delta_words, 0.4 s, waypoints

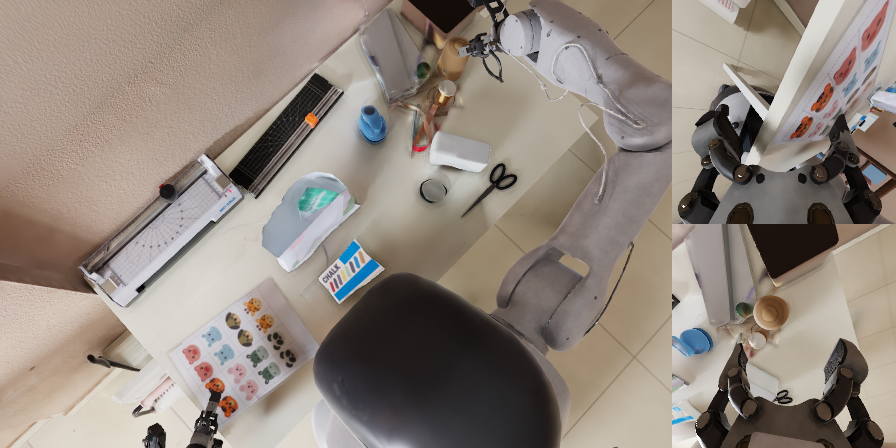R 337 1073 645, -14 90 41, 95 0 33, 110. L -277 1248 -182, 11 81 57, 16 -59 79, 121. Camera 1236, 0 98 21, 100 0 0

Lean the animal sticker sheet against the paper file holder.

R right 0 tipaway 0 open 1 L right 2 down 9 tipaway 0
